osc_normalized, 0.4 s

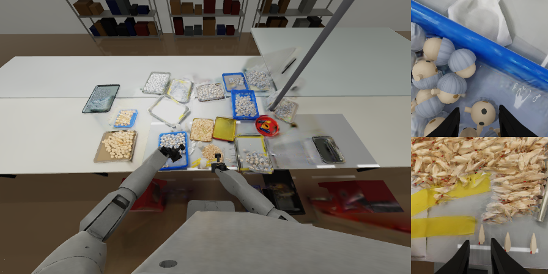R 418 -22 17, 36 8 -93, 6 -100 -6, 21. L 498 280 28, 22 -33 -92, -82 -57 1, 38. Base. Head 0 62. Camera 162 59 983, 48 1 -88, 2 -100 0

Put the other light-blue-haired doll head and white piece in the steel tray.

[0.022, 0.001, 0.006, 0.001, -0.009, -0.004, 0.51, 0.002, 0.000, 0.001, 0.000, 0.000, 0.000, 0.15, 0.000, 0.000, 0.000, 0.000, 0.000]
